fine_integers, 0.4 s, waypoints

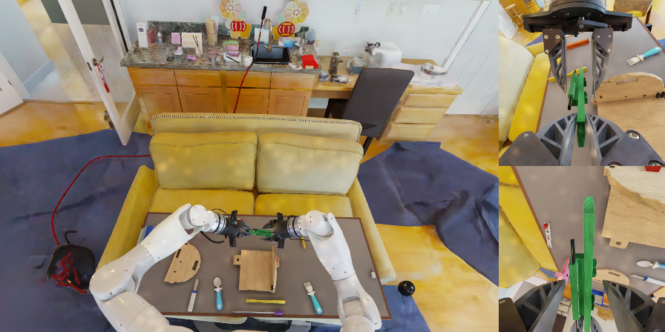R 493 -16 409, 19 67 -72, -96 -1 -26, 39. L 481 49 429, 19 -74 -64, -96 -2 -26, 7. Camera -59 54 1451, 67 1 -74, 5 -100 3
49295,-1579,40944,-18033,16144,4241,3948,48120,4921,42920,16973,-18831,10466,745

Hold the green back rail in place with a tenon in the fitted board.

49350,-1390,40544,-18041,16165,4243,0,48116,4906,42922,16982,-18819,10471,0
